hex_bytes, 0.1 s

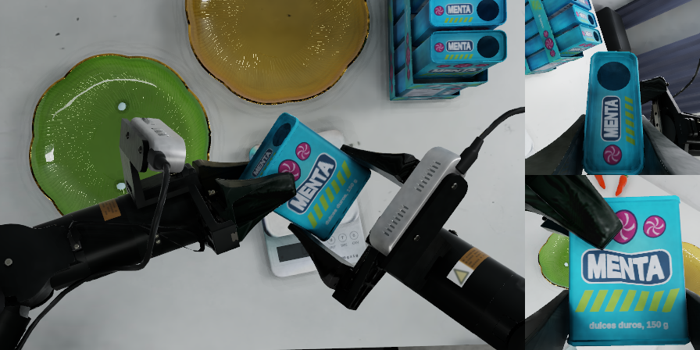R 49 531 -16, -71 52 48, 55 -3 84, 80. L -2 508 -3, 90 31 30, 40 -87 -30, 34. Camera 805, -2 100 0, 100 2 0

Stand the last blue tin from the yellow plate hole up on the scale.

800800800800800800006800800800800800800BA6
